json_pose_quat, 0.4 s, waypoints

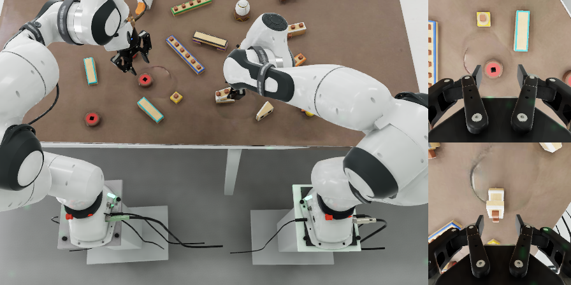R 333 -65 85, -1 28 -96, -100 -8 -2, 55. L 373 220 157, -10 -15 -98, -76 65 -2, 55. Camera -275 -21 1153, 36 0 -93, 1 -100 0
{"right": {"position": [0.333, -0.065, 0.085], "rotation": [0.103, -0.727, 0.672, 0.100], "gripper": 0.055}, "left": {"position": [0.373, 0.220, 0.157], "rotation": [0.077, 0.416, -0.905, 0.045], "gripper": 0.055}}

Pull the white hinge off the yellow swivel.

{"right": {"position": [0.338, -0.055, 0.094], "rotation": [0.061, -0.730, 0.678, 0.059], "gripper": 0.016}, "left": {"rotation": [0.077, 0.417, -0.905, 0.045], "gripper": 0.054}}
